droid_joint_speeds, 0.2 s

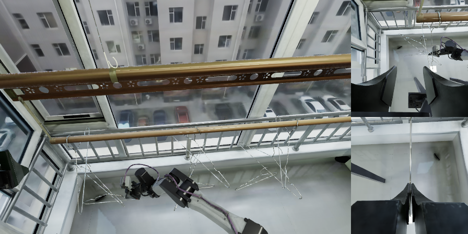R joints 50 188 124 29 -39 -20, 312 214 -248, -7 89 -44, 100 5 -5, 2. L joints 63 55 80 -79 49 46, 176 409 320, 84 0 -54, 0 -100 1, 53. Camera -112 -49 810, 70 -3 -71, -4 -100 -1

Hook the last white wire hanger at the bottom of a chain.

[-0.06, 0.36, 0.52, -0.16, -0.07, -0.06, 1.00, 0.00, 0.00, 0.00, 0.00, 0.00, 0.00, 0.38]
